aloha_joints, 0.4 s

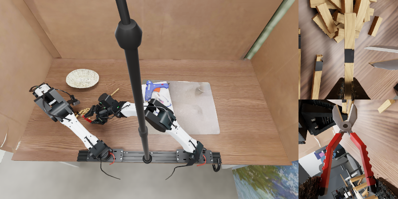R joints 64 137 98 5 -34 91, 190 354 108, -20 88 -42, -26 -47 -84, 57. L joints 48 133 101 -86 4 82, 223 485 46, -27 -40 -88, -48 -73 48, 7. Camera -173 -12 991, 49 2 -87, 1 -100 -1
[0.844, 2.323, 1.756, -1.504, 0.069, 1.439, 0.08, 1.114, 2.390, 1.710, 0.091, -0.599, 1.589, 0.63]

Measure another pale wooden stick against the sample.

[0.844, 2.323, 1.756, -1.504, 0.069, 1.439, 0.00, 1.109, 2.452, 1.777, 0.096, -0.596, 1.595, 0.61]
